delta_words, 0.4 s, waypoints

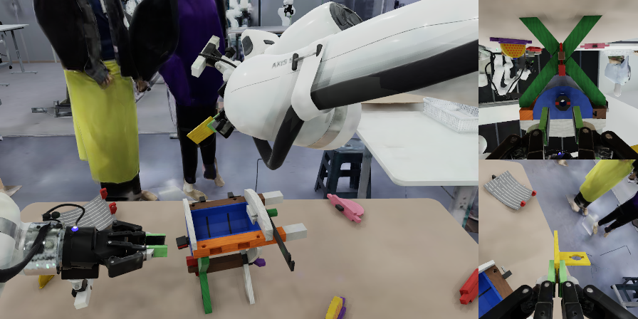R -51 243 665, -56 59 59, 40 -43 81, 6. L -156 432 529, 95 21 25, -26 2 96, 31. Camera 567, -1 44 90, 100 2 0

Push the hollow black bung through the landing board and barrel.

R right 0 close 6 L right 9 down 2 away 5 tipaway 4 cw 2 tipright 5 close 1
